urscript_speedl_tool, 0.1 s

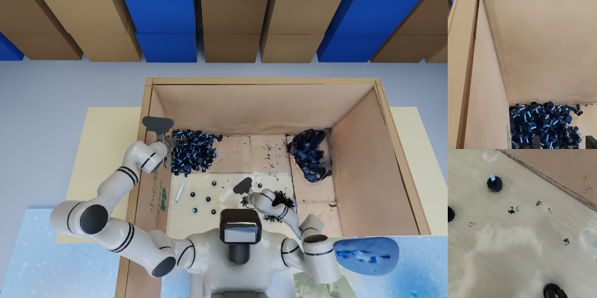R 139 1210 200, -12 98 17, 79 0 61, 7. L -182 859 389, 7 82 57, 99 0 -11, 62. Camera 1237, 2 93 37, 100 -2 0

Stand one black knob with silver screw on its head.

speedl(in_tool([-0.004, 0.021, 0.000, -0.04, -0.02, -0.09]), a=5) # right
rq_move(255) # right
speedl(in_tool([0.000, 0.000, 0.000, 0.00, 0.00, 0.00]), a=5) # left
rq_move(0) # left
